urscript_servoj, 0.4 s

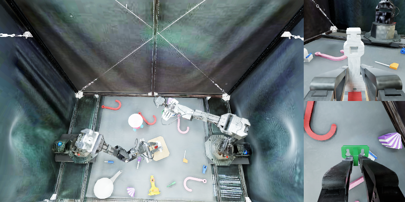R joints -29 7 16 -13 46 11, 244 -91 129, 32 24 -91, 82 -55 15, 7. L joints -14 24 38 -41 -63 20, 8 -43 107, 36 -92 -11, -93 -37 -1, 18. Camera -219 16 1240, 44 -1 -90, 1 -100 1
servoj([-0.5066, 0.1156, 0.2743, -0.2330, 0.8001, 0.1983]) # right
rq_move(225) # right
servoj([-0.2382, 0.4160, 0.6552, -0.7193, -1.0945, 0.3448]) # left
rq_move(182) # left

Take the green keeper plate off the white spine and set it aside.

servoj([-0.4594, 0.2005, 0.1655, -0.0528, 1.1109, 0.1152]) # right
rq_move(255) # right
rq_move(227) # left
